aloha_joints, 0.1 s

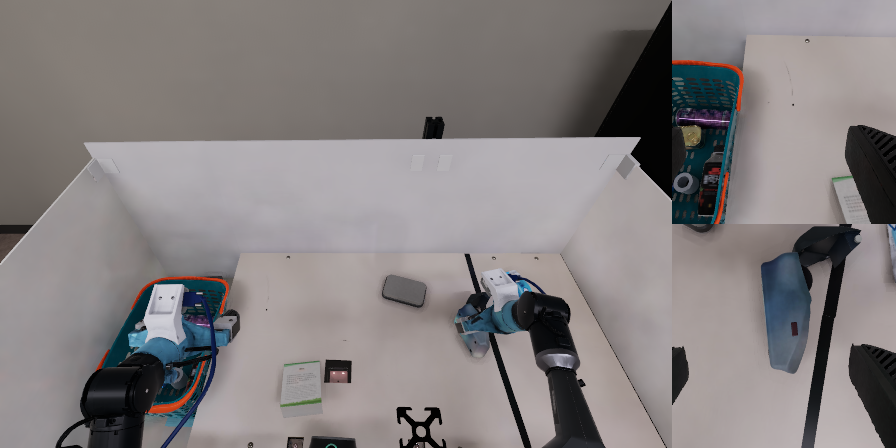R joints -12 69 -60 6 61 -24, 289 -316 326, 43 1 -90, 20 -98 8, 94. L joints 1 42 -67 -1 68 2, 211 291 473, 79 0 -62, 0 -100 1, 94. Camera -128 9 1074, 70 3 -71, 2 -100 -3
[0.016, 0.732, -1.178, -0.021, 1.192, 0.041, 1.00, -0.203, 1.203, -1.053, 0.112, 1.066, -0.425, 1.00]

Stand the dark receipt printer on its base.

[0.016, 0.732, -1.178, -0.021, 1.192, 0.041, 1.00, -0.253, 1.378, -1.028, 0.152, 0.991, -0.547, 1.00]
